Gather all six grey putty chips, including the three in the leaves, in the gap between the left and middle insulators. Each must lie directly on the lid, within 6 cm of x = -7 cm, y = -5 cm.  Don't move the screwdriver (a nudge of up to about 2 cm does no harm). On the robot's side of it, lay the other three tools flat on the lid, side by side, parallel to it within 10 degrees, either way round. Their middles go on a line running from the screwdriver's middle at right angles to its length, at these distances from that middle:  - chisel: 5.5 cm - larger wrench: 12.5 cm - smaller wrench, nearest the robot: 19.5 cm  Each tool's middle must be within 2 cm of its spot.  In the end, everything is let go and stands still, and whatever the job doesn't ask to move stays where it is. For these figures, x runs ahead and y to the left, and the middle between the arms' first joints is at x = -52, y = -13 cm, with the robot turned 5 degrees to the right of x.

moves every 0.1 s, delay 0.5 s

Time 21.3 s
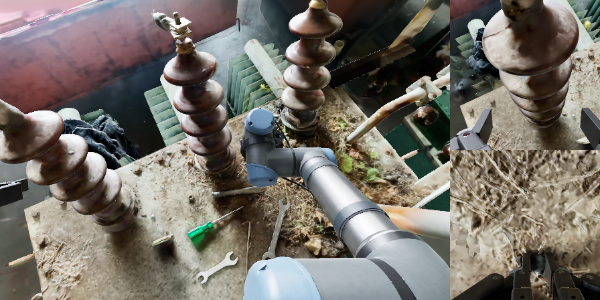C567 R527716329500600500533500406017 L403611281497587549600502503088

R500488502
R500486501
R500482501
R500487501
R500494502
R500498501
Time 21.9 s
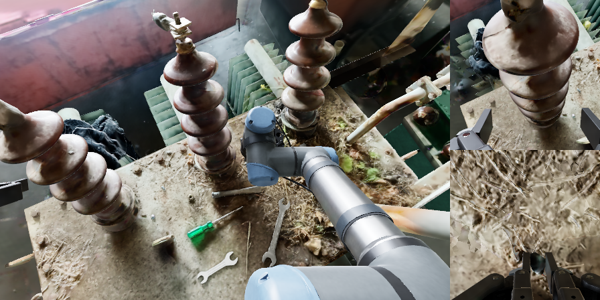C567 R527713329500600500533500406017 L403611281497587549600502503088

R500498501
hold
hold
hold
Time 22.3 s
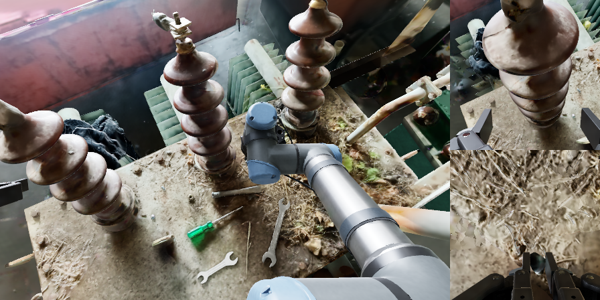C567 R527709329500600500533500406017 L403611281497587549600502503088

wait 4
R497496490500502500490
R491485462500509500490
R485475425500517500490
R482473396500523500490
R485480388500524500490
R489491398500522500490
R494498430500515500490
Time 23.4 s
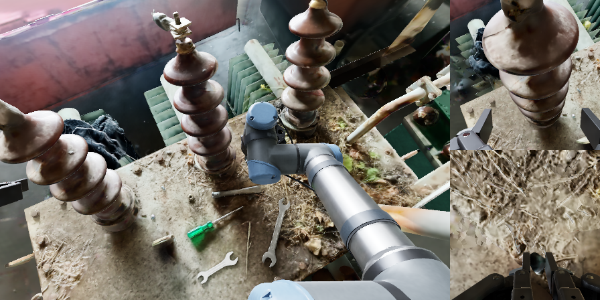C567 R526708327500600500531500405017 L403611281497587549600502503088

R497501466499507500490
R500501491
R500502498
hold
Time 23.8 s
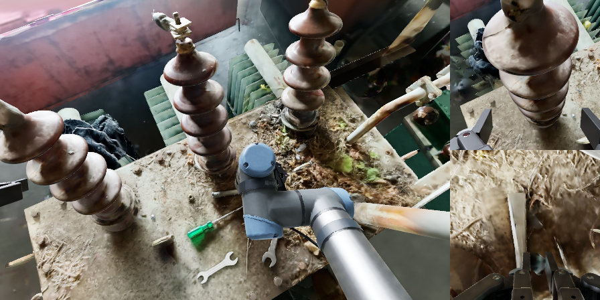C567 R520699292500600501505501400017 L403611281497587549600502503087

hold
hold
R493500505500498500490
R474499517500493500490
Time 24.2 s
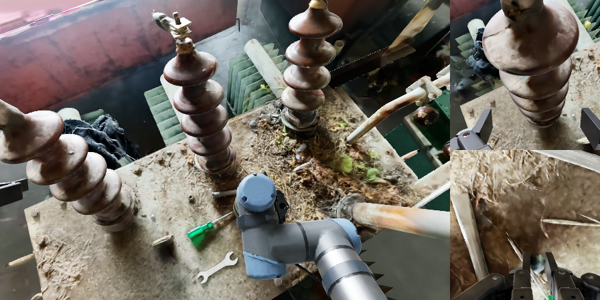C567 R519699279500600500495500400017 L403611281497587549600502503087

R445498532500485500490
R415502541500479500490
R391509538500475500490
R378518527500474500490
R379524513500475500490
R396525501500479500490
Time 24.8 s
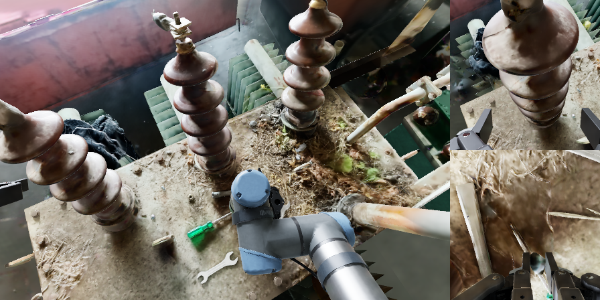C567 R514699283500600500500500400017 L403611281497587549600502503087

R430519496500487500490
R468509496500494500490
R493502499
hold
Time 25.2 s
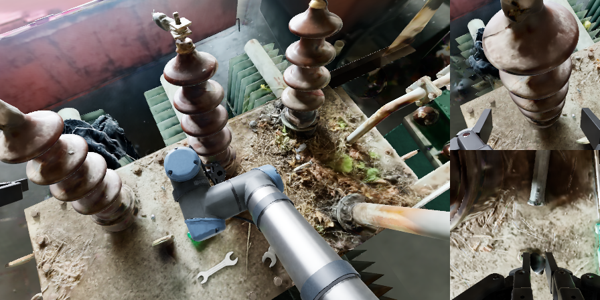C567 R475702295500600500530500405017 L403611281497587549600502503087

hold
hold
R500506500
R500511500
